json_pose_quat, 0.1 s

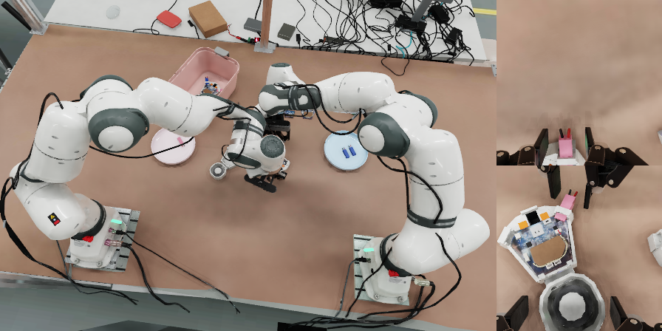R 409 -77 17, -46 0 -89, -1 100 1, 88. L 274 -80 27, 15 -4 -99, 34 94 1, 44. Camera -184 -28 1122, 41 3 -91, 10 -99 2
{"right": {"position": [0.409, -0.077, 0.017], "rotation": [0.235, 0.007, -0.972, -0.002], "gripper": 0.088}, "left": {"position": [0.274, -0.080, 0.027], "rotation": [0.079, 0.171, 0.982, -0.008], "gripper": 0.044}}

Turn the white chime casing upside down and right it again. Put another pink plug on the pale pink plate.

{"right": {"position": [0.410, -0.075, 0.015], "rotation": [0.235, 0.005, -0.972, 0.001], "gripper": 0.049}, "left": {"position": [0.275, -0.081, 0.026], "rotation": [0.077, 0.171, 0.982, -0.011], "gripper": 0.004}}
